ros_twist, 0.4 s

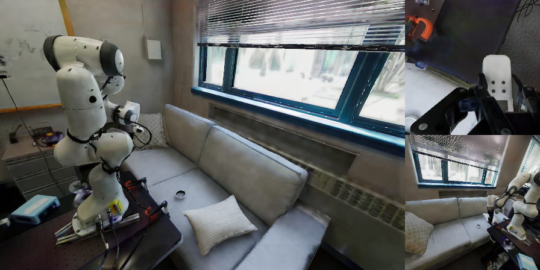R 154 281 456, -33 -4 -94, -39 92 9, 34. Camera -72 -671 1043, 62 65 -44, 74 -67 5

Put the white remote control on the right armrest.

twist: {linear: {x: 0.128, y: -0.066, z: -0.002}, angular: {x: 0.04, y: -0.15, z: 0.10}}
gripper: {position: 0.000}
